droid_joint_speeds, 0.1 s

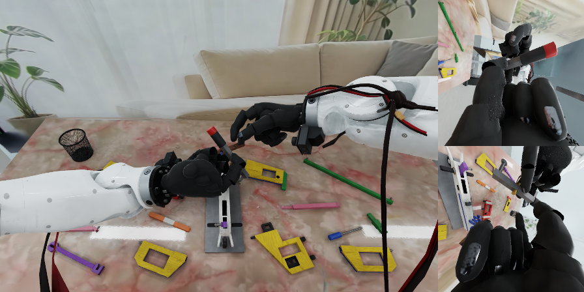R joints 21 -38 -39 -98 69 -6 15, 445 -57 343, -38 92 0, -68 -28 67, 29, tips -2 -137 190, 9 -166 186, -26 -133 97, -14 -131 88, 7 -125 77. L joints 21 -47 16 -92 89 36 54, 408 -44 315, 71 -69 -17, -39 -57 72, 10, tips -34 140 189, -30 143 180, -41 124 94, -31 126 85, -12 122 85. Camera 96 -12 689, 68 -1 -73, 0 -100 1

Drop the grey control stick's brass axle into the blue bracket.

[0.01, -0.02, 0.01, -0.02, -0.01, 0.01, -0.02, 0.64, 0.000, 0.000, 0.000, 0.000, 0.000, 0.000, 0.000, 0.000, 0.000, 0.000, 0.000, 0.000, 0.000, 0.000, 0.000, 0.00, 0.00, 0.00, 0.00, 0.00, 0.00, 0.00, 1.00, 0.000, 0.000, 0.000, 0.000, 0.000, 0.000, 0.000, 0.000, 0.000, 0.000, 0.000, 0.000, 0.000, 0.000, 0.000]
